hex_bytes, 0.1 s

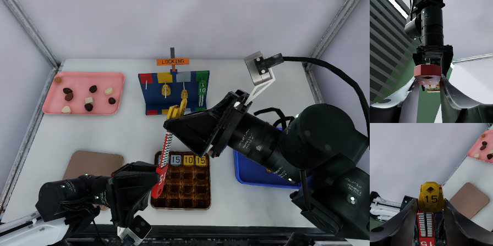R -10 305 180, -83 -3 56, 39 69 61, 31. L -48 381 104, 92 -35 -16, 37 69 62, 26. Camera 737, 0 87 49, 100 0 0

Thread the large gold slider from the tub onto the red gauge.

7E28067FB7F67F3805FFF800800800800800800FFF
